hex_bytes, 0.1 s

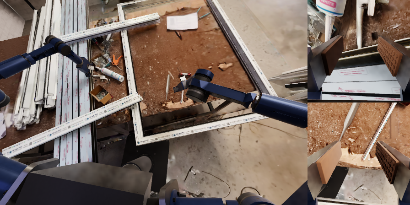R 120 686 348, -11 94 32, 96 1 30, 48. L -555 782 569, -11 97 23, -13 21 -97, 48. Camera 874, -7 93 35, 100 7 0

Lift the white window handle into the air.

8008008008008008005898077FA84B80280080F55E
